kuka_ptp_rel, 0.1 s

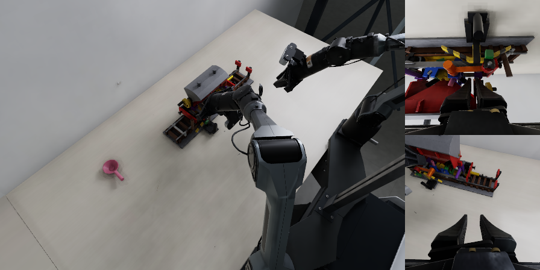R joints 11 75 -35 4 22 -6, 301 -242 142, 56 13 -82, 23 -97 0, 28. L joints -45 127 -91 54 37 97, 455 -7 106, 71 -1 -70, 2 100 0, 9. Camera 103 413 797, 34 -40 -85, -76 -65 0

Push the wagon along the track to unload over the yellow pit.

R: GRIP(28.2)
L: PTP_REL {A1 -0.28, A2 0.40, A3 -0.75, A4 -0.29, A5 0.38, A6 0.19}
L: GRIP(7.9)
